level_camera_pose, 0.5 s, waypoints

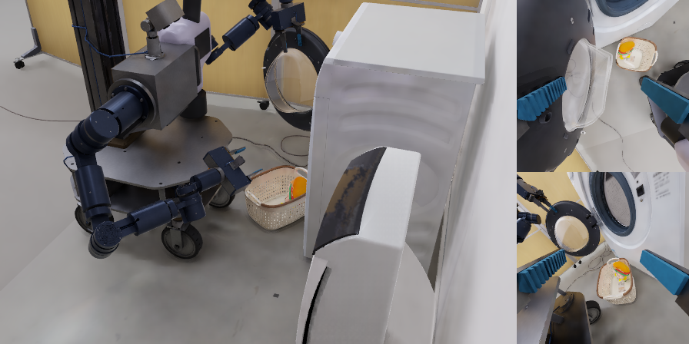R -27 974 1497, 64 15 76, 59 53 -60, 92. L 142 765 2041, 17 97 -15, -67 0 -74, 91. Camera 1426, 0 56 83, 100 0 0
R493744624564515576559553440092 L536691760517597485433500426091

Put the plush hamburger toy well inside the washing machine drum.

R493744624564515576559553440091 L527686752517597486433501426091
